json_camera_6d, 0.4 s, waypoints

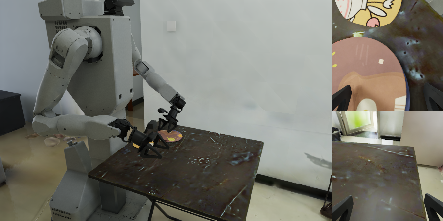R -12 174 1053, 88 45 -19, -34 29 -90, 89. L -13 123 1579, -47 84 -28, -60 -7 80, 89. Camera 677, 0 -94 -34
{"right": {"position": [-0.012, 0.174, 1.053], "rotation": [0.346, -0.847, -0.405, -0.338, 0.290, -0.895], "gripper": 0.089}, "left": {"position": [-0.013, 0.123, 1.579], "rotation": [-0.648, -0.543, -0.534, -0.598, -0.071, 0.798], "gripper": 0.089}}

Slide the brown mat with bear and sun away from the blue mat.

{"right": {"position": [-0.012, 0.174, 1.053], "rotation": [0.346, -0.847, -0.405, -0.338, 0.290, -0.895], "gripper": 0.089}, "left": {"position": [0.006, 0.129, 1.558], "rotation": [-0.649, -0.542, -0.533, -0.597, -0.071, 0.799], "gripper": 0.090}}
